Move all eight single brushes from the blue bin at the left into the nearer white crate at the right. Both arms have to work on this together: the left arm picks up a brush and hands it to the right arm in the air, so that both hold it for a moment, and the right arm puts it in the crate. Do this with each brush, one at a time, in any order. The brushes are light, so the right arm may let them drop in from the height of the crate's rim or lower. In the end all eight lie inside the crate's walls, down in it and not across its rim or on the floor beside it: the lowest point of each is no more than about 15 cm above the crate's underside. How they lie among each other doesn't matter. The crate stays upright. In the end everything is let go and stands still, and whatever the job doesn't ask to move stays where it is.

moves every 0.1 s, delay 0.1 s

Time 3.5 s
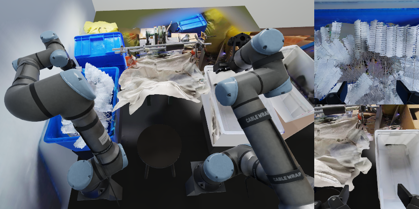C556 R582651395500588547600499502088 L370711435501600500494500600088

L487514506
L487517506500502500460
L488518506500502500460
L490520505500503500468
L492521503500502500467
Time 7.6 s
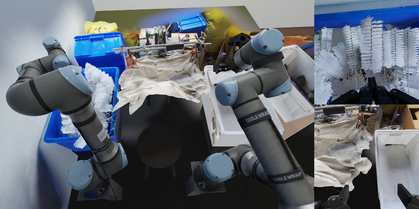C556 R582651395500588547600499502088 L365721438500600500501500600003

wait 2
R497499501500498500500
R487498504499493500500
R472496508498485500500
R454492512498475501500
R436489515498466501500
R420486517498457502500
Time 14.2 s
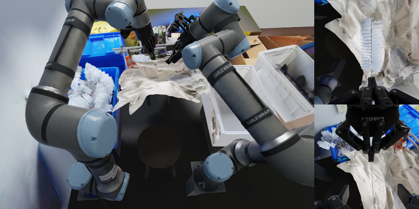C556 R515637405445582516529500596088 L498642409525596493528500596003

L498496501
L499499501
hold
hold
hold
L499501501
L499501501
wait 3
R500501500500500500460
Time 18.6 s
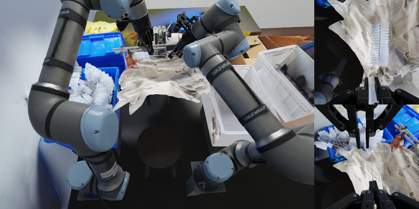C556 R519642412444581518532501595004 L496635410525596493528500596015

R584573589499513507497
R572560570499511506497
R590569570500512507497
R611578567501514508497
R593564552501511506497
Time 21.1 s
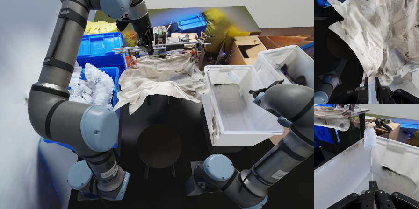C556 R656728423450554568581500559004 L496635410525597493528500596015

R509508491
R504505495
R501504497
R500503499
R500502499
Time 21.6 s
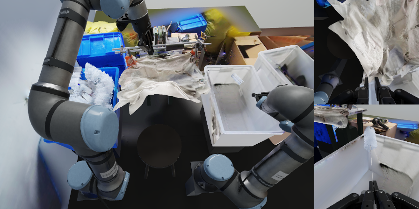C556 R658729421451553569581500558004 L496635410525597493528500596015

R500502499
R500502499
R500502499
R500502499
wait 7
L492506507
L471522527501498502500
L437546553503495504500
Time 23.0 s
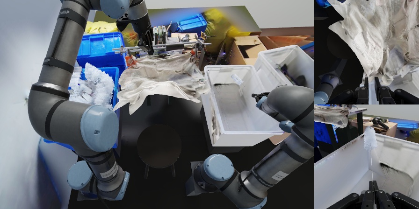C556 R658730420450553569581500558004 L495636411525597493528500596015

L394576577504491506500
L405568567503492506500
L426552549502494504500
L398569552502492506500
L420554538502494504500
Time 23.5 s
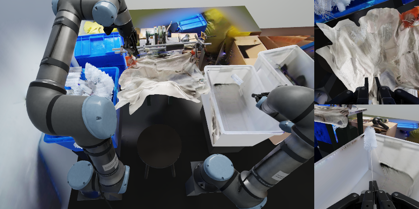C556 R658730420450553569581500558004 L471654430521598498521498598015

L372583545502491507500
L396567533502493506500
L353593529501490508500
L384573519501492506500
L412555511500494505500
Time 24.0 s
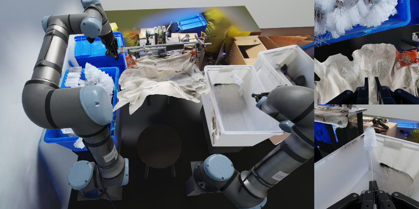C556 R658730420450553569581500558004 L436676442514599501512497599015

L383574501500492506500
L409558498500493505500
L370583484499491507500
L398565484499493505500
L377580468498491507500
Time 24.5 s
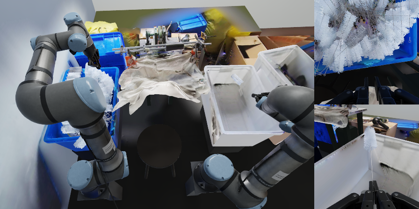C556 R658730420450553569581500558004 L404696443508600502504497600015

L407560472498493505500
L398568460498492506500
L404565454498492505500
L419556457498493504500
L442541467498495503500
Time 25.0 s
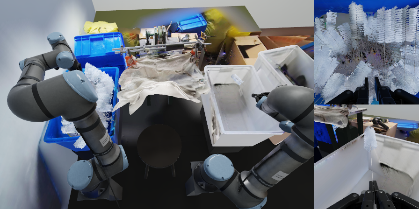C556 R658730420450553569581500558004 L373716433502600501496499600015

L465525478499497502500
L481514488
L491507494
L496504497
L498503499
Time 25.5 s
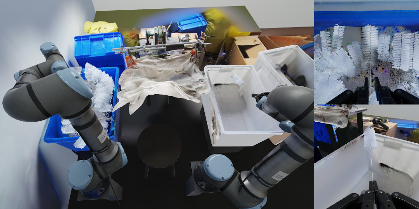C556 R658730420450553569581500558004 L364722428500600500493500600015

L499502500
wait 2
R500506500495500496497 L500505500
R500512500490500492497 L501509501
R500517500486500489497 L501512501
R500521499483500487497 L501515501
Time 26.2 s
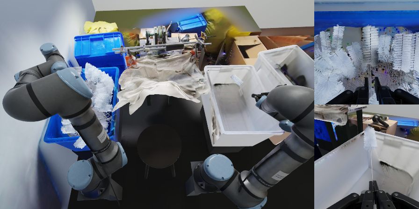C556 R658732420453558566581500558004 L364723428500600500493500600015

R501522499481500486497 L501517500
R501523498480500485497 L501517500
R501523498480500485497 L501518500
R501523498480500485497 L501518500
R501523498480500485497 L501517500
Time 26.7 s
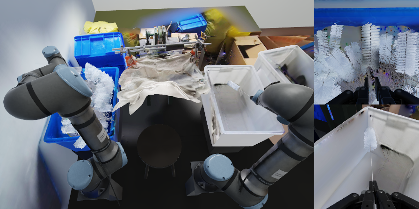C556 R658739420463577552581500558004 L364728428500600500494500600015

R501523499480500485497 L500517500
R501523499480500484497 L500515500
R501522499480500484497 L500513500
R501522498480500484497 L500510500500500500485
R501522498480500484497 L500507500500500500485
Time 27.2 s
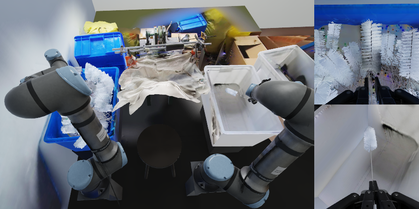C556 R659746420476591534581500558004 L364733428500600500494500600015

R501517498485500488497 L500504500500500500485
R500511499489500492497 L500503500
R500506499494500496523
R500503500497500498523
R499497500500500501523 L501498500
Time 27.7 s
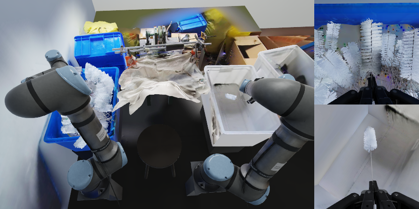C556 R659749419485596522581499558004 L364734428500600501494499600003

R499491500502500502523 L501495499
R499486500504500504514 L501489499
R500481500505500504500 L501484499
R500479500506500505500 L500478500
R500478500506500505500 L500475501
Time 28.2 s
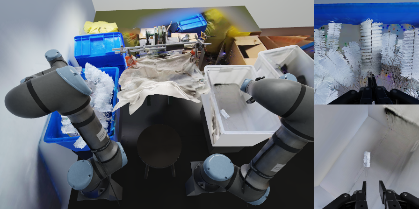C556 R659746420482595525581500558027 L364732428500600500494500600003

R500477500507500505500 L500474501
R500477500507500505500 L500473501
R500477500507500505500 L500473501
R499477500507500505500 L500473501
R499483500505500504500 L500479501
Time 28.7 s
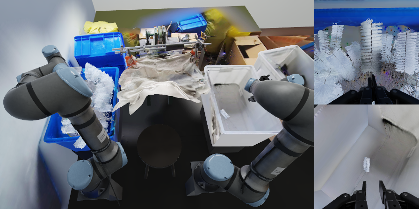C556 R659739420478592532581500558027 L364725428500600500494500600003

R500488500503500503500 L500485501
R500493499 L500490501
R500496499 L500493501
L500496501
L500498501
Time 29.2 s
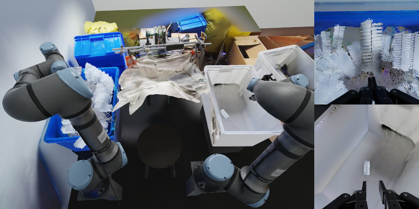C556 R659736420476591534581500558027 L364721428500600500494500600003

hold
hold
hold
hold
hold
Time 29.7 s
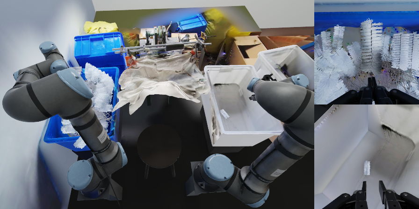C556 R659736419475591534581500558027 L364721428500600500494500600003

hold
hold
L500502499
hold
hold
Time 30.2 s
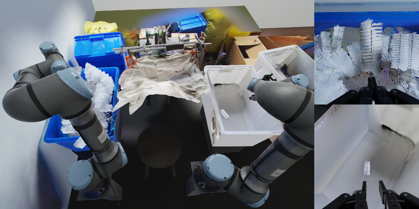C556 R659736419475591534581500558027 L364721428500600501494499600003

hold
hold
hold
hold
R495497504
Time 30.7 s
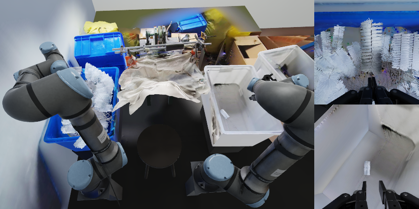C556 R659736419475591534581500558027 L364721428500600500494500600003

R481486514501497500500
R459470529501495500500
R430449544502491500500
R399429555503487501500
R413439545502489501500
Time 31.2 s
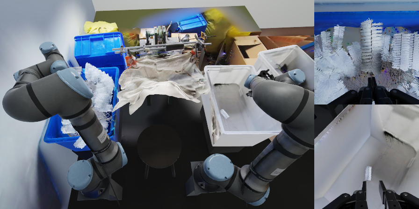C556 R648728428474590534578499562027 L364721428500600500494500600003

R389425546503486501500
R415443531502490501500
R386426531502487502500
R411443521502490501500
R379424517502486502500
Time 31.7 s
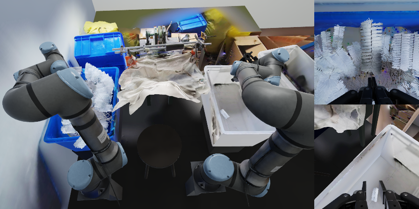C556 R618707441469589533570498572027 L364721428500600500494500600003

R405441510502489502500
R374421501502486503500
R402439497502489502500
R373420484502485503500
R403439484502489502500
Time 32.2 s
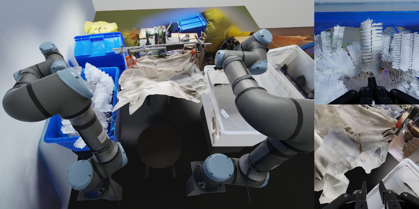C556 R585687444463588530560498580027 L364721428500600500494500600003

R379423467502485504500
R408441471502489503500
R390427454502486504500
R417444462501489503500
R403433445501486504500
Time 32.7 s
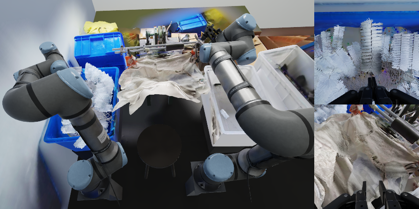C556 R553666436456586527549498587027 L364721428500600500494500600003

R400427430501485505500
R420440440500487504500
R422439431500487504500
R432443430500487504500
R441448432500488504500
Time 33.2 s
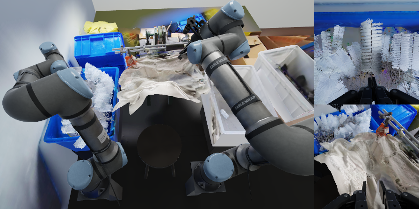C556 R527647418449583521536499593027 L364721428500600500494500600003

R455459444500491503500
R471472461500494502500
R483484476500496501500
R491492487
R496496493
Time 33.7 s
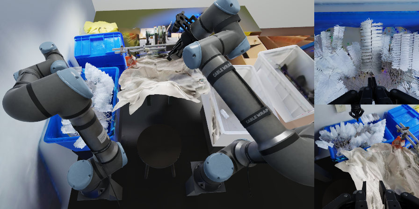C556 R515637405445582517529499596027 L364721428500600500494500600003

R498498497
R499499498
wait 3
L509495504
L532482516501503498497
L568463532501506496497
L613439545502509494497
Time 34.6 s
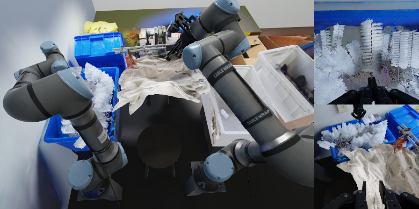C556 R515637405445582517528499596027 L369719430501600501495499600003

L601446539502508495497
L637428538502510493497
L606445525502508494497
L644426519501510492497
L612442511501508494497
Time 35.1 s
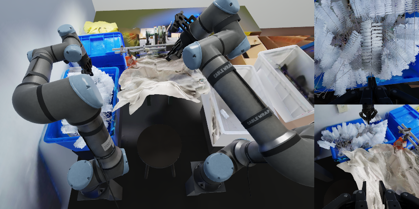C556 R515637405445582517528499596027 L404701441508600502504498600003

L652421499500510492497
L618438495500508494497
L653420477499511492497
L617438477499508494497
L644423457498511492497
